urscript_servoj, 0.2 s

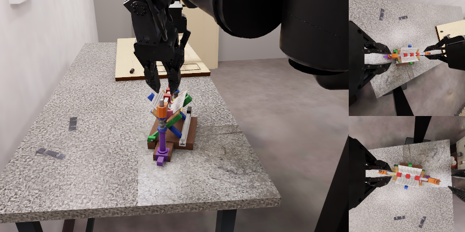R joints -114 -30 114 -115 -53 61 43, 402 -86 200, 0 1 -100, 98 19 0, 19. L joints -74 64 -71 -129 33 55 -58, 380 132 228, -1 -45 -90, -100 4 -1, 29. Camera 242 755 499, 16 -86 -48, -98 -18 0
servoj([-1.9861, -0.5156, 1.9818, -2.0142, -0.9231, 1.0619, 0.7567]) # right
rq_move(207) # right
servoj([-1.2979, 1.1220, -1.2402, -2.2576, 0.5750, 0.9579, -1.0071]) # left
rq_move(183) # left

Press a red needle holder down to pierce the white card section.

servoj([-2.0157, -0.5035, 2.0220, -2.0242, -0.8460, 0.9696, 0.8220]) # right
rq_move(206) # right
servoj([-1.3546, 1.1932, -1.2954, -2.3138, 0.4662, 0.9194, -1.1307]) # left
rq_move(180) # left
